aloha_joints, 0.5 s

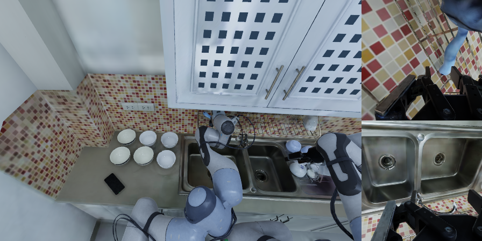R joints 7 -34 -46 -130 0 105 -37, 339 -500 567, 24 33 -91, -8 94 32, 88. L joints -98 55 79 -105 -43 162 -75, 687 -121 537, 81 4 -58, -52 50 -69, 41. Camera -105 68 1345, 67 3 -74, 5 -100 0
[-1.712, 0.966, 1.374, -1.830, -0.759, 2.819, -1.308, 0.46, 0.115, -0.598, -0.805, -2.262, 0.007, 1.834, -0.642, 1.00]

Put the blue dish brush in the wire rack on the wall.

[-1.959, 0.917, 1.523, -2.023, -0.806, 2.844, -1.419, 0.46, 0.115, -0.598, -0.805, -2.262, 0.007, 1.834, -0.642, 1.00]
